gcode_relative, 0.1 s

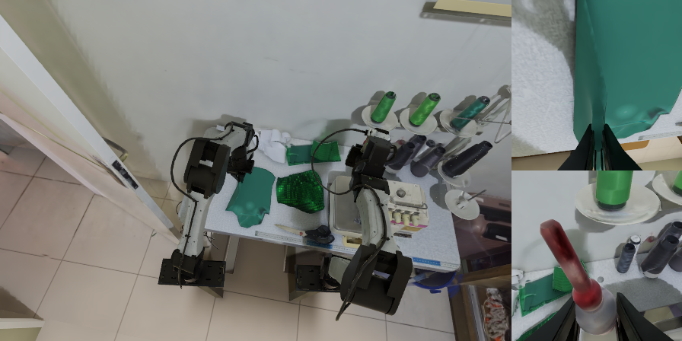R 374 -320 309, 82 -26 -51, -30 -95 1, 31. L 360 89 81, -25 -3 -97, -19 -98 8, 8. Camera -124 22 1047, 48 1 -88, 4 -100 1

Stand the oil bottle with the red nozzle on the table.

T1 G91 G1 X3.1 Y7.3 Z-1.9 A0.1 B0.1 C1.0 S0.0
T2 G91 G1 X1.2 Y1.8 Z1.3 A-0.4 B0.3 C-0.4 S0.0
